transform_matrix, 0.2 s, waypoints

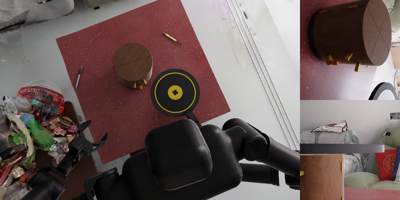R 151 -160 225, 99 16 -2, -1 -1 -100, 11. L 252 246 240, 48 -74 -47, -84 -54 0, 86. Camera 138 42 1349, 12 -5 -99, -38 -92 0
right matrix: 0.164 -0.015 0.986 0.151 -0.986 -0.007 0.164 -0.160 0.004 -1.000 -0.016 0.225; gripper: 0.011
left matrix: 0.252 -0.840 0.480 0.252 -0.392 -0.542 -0.743 0.246 0.885 -0.001 -0.466 0.240; gripper: 0.086

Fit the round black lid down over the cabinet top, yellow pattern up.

right matrix: 0.154 -0.006 0.988 0.179 -0.988 0.003 0.154 -0.145 -0.004 -1.000 -0.006 0.240; gripper: 0.000
left matrix: 0.258 -0.832 0.491 0.252 -0.388 -0.554 -0.736 0.246 0.885 -0.001 -0.466 0.240
